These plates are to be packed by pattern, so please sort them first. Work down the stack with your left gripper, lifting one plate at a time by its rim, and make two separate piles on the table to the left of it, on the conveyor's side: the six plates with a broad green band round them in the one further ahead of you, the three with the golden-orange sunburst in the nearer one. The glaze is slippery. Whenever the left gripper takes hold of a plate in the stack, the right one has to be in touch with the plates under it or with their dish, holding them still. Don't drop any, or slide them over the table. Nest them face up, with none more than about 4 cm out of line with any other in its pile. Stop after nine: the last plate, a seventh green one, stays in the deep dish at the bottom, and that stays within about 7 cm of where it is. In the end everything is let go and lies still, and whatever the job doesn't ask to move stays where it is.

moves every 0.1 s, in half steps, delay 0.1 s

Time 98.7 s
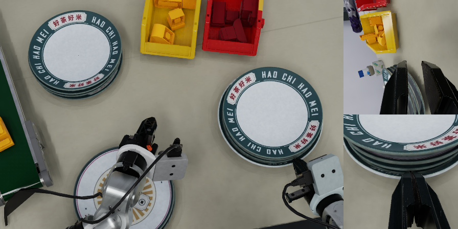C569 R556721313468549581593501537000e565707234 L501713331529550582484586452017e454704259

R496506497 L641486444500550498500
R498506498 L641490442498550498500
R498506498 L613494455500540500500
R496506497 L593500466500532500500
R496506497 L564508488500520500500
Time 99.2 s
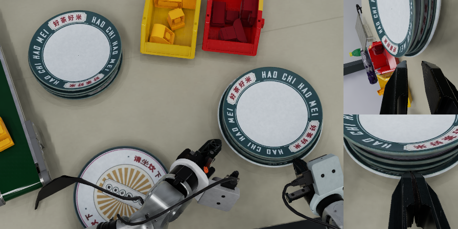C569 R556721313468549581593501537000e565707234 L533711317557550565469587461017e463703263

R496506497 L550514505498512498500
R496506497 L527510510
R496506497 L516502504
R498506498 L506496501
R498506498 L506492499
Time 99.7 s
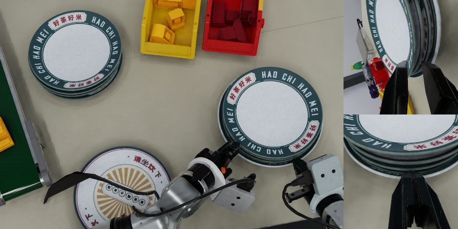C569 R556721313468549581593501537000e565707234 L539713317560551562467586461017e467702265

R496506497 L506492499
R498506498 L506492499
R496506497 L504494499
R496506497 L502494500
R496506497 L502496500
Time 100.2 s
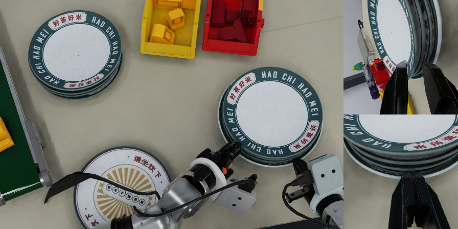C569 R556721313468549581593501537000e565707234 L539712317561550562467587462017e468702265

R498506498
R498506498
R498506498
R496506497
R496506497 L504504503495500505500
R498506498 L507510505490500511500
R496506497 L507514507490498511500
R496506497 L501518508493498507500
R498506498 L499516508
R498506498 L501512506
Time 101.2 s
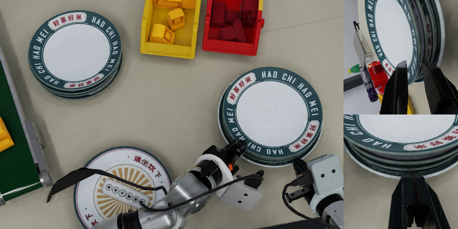C569 R556721313468549581593501537000e565707234 L541714318558555560464584459017e470701266

R496506497 L503508506
R498506498 L503508506
R496506497 L503508508
R496506497 L503508506
R498506498 L503508506
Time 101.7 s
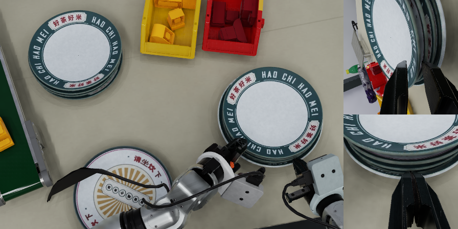C569 R556721313468549581593501537000e565707234 L542715319558555560464584459017e471700267

R496506497 L503508506
R496506497 L503506506
R498506498 L501506506
R498506498 L499504504500500500484
R496506497 L500504502500500500484
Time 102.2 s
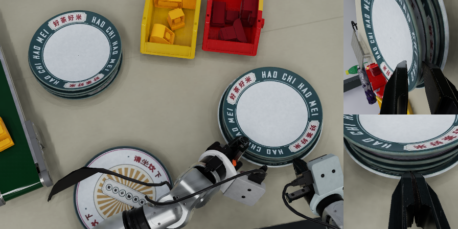C569 R556721313468549581593501537000e565707234 L543716320558555560464583458007e472700267

R498506498 L500502502500500500495
R498506498 L500502502500500500495
R498506498 L500502502500500500495
R498506498 L496488497
R498506498 L493476493502498498495
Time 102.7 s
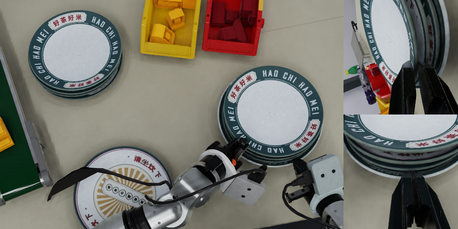C569 R556721313468549581593501537000e565707234 L543716320558555560464583458007e472700267

R498506498 L488464486505500497495
R498506498 L484458484507500495495
R498506498 L487464488507500495495
R498506498 L495468495507500495495
R498506498 L500478500507500495495
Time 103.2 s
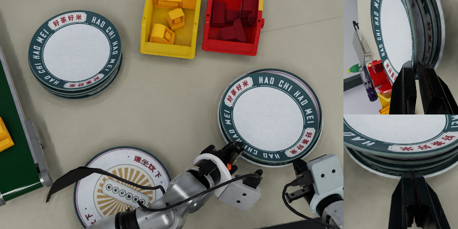C569 R556721313468549581593501537000e565707234 L540712317559555559464583458006e469700267

R498506498 L499482504506498497495
R498506498 L499486504506498497495
R498506498 L499488506506498497495
R498506498 L499488504
R498506498 L502488502
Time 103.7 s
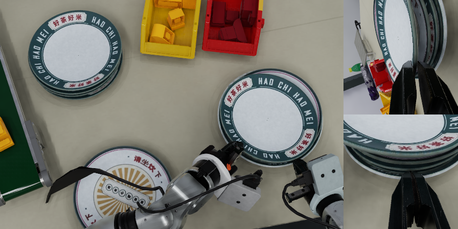C569 R556721313468549581593501537000e565707234 L540711317559554560465584459006e469700267

R498506498 L502488502
R498506498 L502490502
R498506498 L502494502
R498506498
R498506498
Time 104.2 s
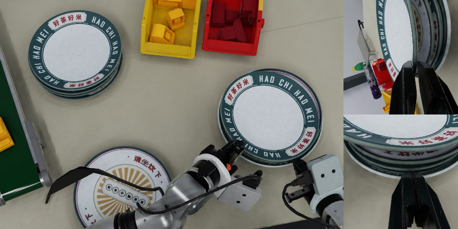C569 R556721313468549581593501537000e565707234 L540709317559552561466585461006e469700266

R498506498
R498506498
R498506498
R498506498 L472484512507490493495
R498506498 L442470524514480488495
R498506498 L399466543516466488495
R498506498 L374472554511456491495
R498506498 L359480558505450497495
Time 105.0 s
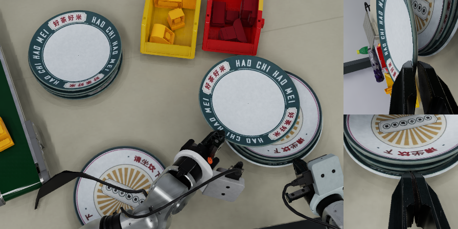C569 R556721313468549581593501537000e565707234 L525704325550544575477590463006e462701265

R498506498 L355484559502448498495
R498506498 L351488561498448500495
R498506498 L349490560498448500495
R498506498 L347494560496448499495
R498506498 L347496560496448501495
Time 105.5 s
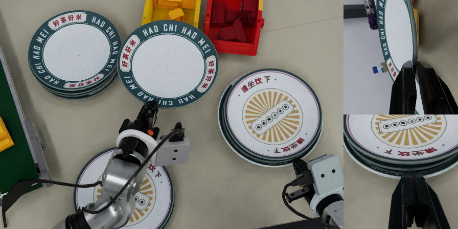C569 R556721313468549581593501537000e565707234 L492701340519543588493590458006e454700263

R498506498 L357504557498452500495
R496506497 L364514554502454500495
R498506498 L383528545502460500495
R496506497 L400532537502466502495
R496506497 L436534524502480502495
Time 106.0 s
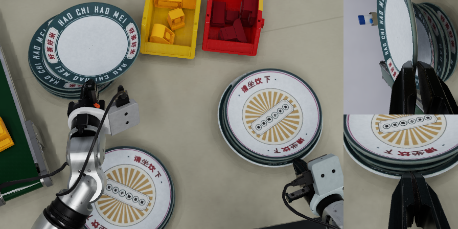C569 R556721313468549581593501537000e565707234 L464706351490543590508590458006e451698264

R496506497 L462538513502490502495
R498506498 L483534506
R498506498 L490536503
R496506497 L492522501500498502514
R498506498 L494510499498498502511
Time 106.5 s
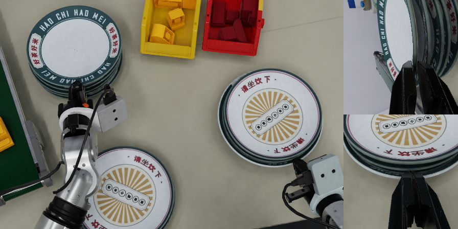C569 R556721313468549581593501537000e565707234 L459711354486540591509592461008e453699263

R498506498 L497512495494500501508
R496506497 L495514495492500501500
R498506498 L495516495492500501500
R498506498 L495516495492500501500
R496506497 L495514495494498501500
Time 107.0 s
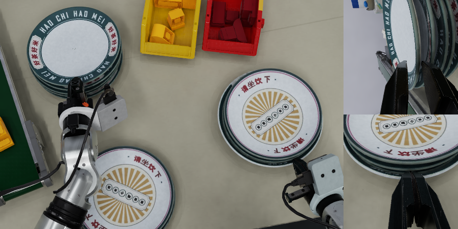C569 R556721313468549581593501537000e565707234 L459711354486540590509592461016e453699263

R498506498 L499510496
R498506498 L498508498
R498506498 L500504500
R498506498
R498506498
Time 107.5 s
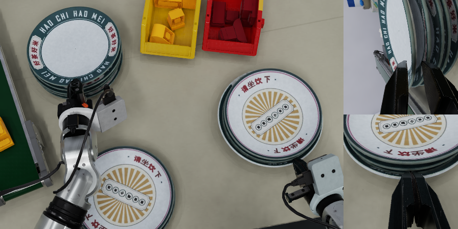C569 R556721313468549581593501537000e565707234 L459712353485542590509591459016e453699263

R498506498
R498506498
R498506498
R498506498
R498506498
R498506498
R498506498
R498506498 L501496492
R498506498 L502488484
R498506498 L506484469
R498506498 L507478461
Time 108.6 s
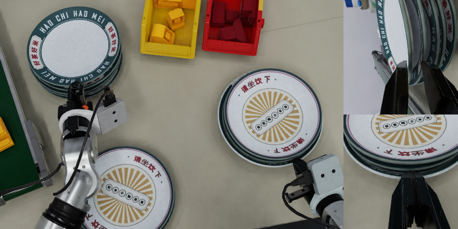C569 R556721313468549581593501537000e565707234 L459713351486544589509590457016e452700262

R498506498 L525478463504508503500
R498506498 L541482467504514501500
R498506498 L578488464502528500500
R498506498 L605492458500538500500
R498506498 L627494453500546502500
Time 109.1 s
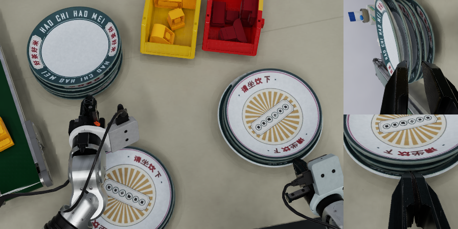C569 R556721313468549581593501537000e565707234 L472711342499545589503589455016e450703258

R498506498 L634498448500550502500
R498506498 L643500445498552500500
R498506498 L641500444498552500500
R498506498 L641500444498550502500
R498506498 L641500444500552502500
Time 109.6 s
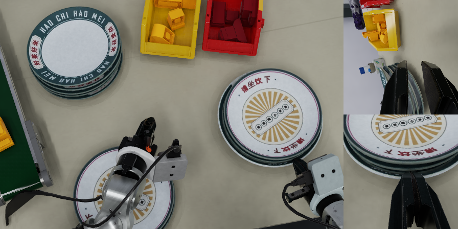C569 R556721313468549581593501537000e565707234 L505712329532548582486588455016e455705259

R498506498 L639500444498552502500
R498506498 L637504444498550502500
R498506498 L613508455496542501500
R498506498 L594510464498534502500
R498506498 L562514488498520502500
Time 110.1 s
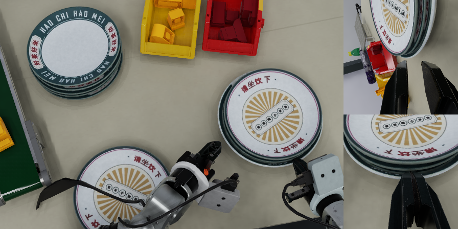C569 R556721313468549581593501537000e565707234 L533713317557550566469587461016e463704262

R498506498 L548518504500510500500
R498506498 L525512509
R498506498 L511506506
R498506498 L504498503
R498506498 L504494501
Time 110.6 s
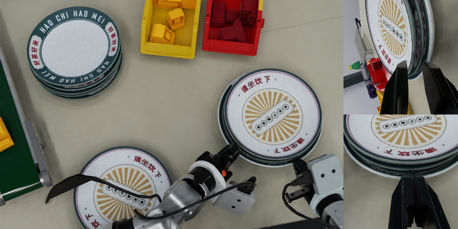C569 R556721313468549581593501537000e565707234 L539716317559551563466586462016e468703264

R498506498 L506494499
R498506498 L506492499
R498506498 L504494499
R498506498 L502496500
R498506498
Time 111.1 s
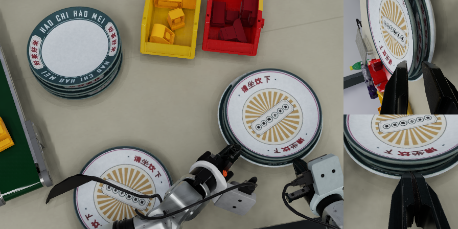C569 R556721313468549581593501537000e565707234 L539716317559550563467586462016e468703264

R498506498
R498506498
R498506498
R496506497
R498506498 L506502499493500505500
R498506498 L510506497486500512500
R496506497 L510512501486500510500
R498506498 L503518508491498507500
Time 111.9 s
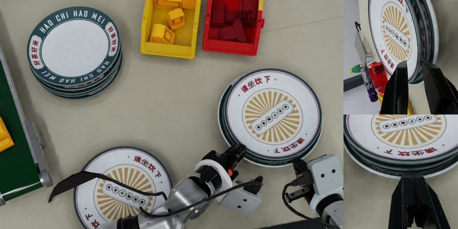C569 R556721313468549581593501537000e565707234 L542715316559555560464584459016e470702265

R498506498 L501518510
R496506497 L505510509
R498506498 L503508508
R498506498 L503508508
R496506497 L501508508
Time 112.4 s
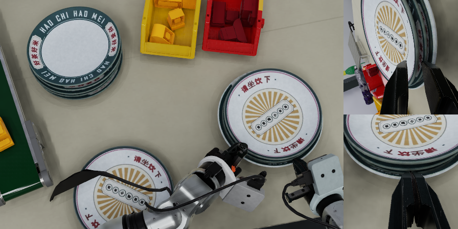C569 R556721313468549581593501537000e565707234 L543718318557556559463583457016e472701266

R498506498 L503508506
R498506498 L503508508
R496506497 L503508508
R498506498 L503508508
R498506498 L503506506
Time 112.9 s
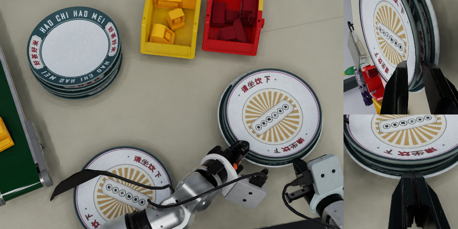C569 R556721313468549581593501537000e565707234 L544719319557556559463583457016e473701266

R496506497 L503506506
R498506498 L503506508
R498506498 L501506506500500502484
R496506497 L497506504500500502484
R498506498 L498502502502500500494
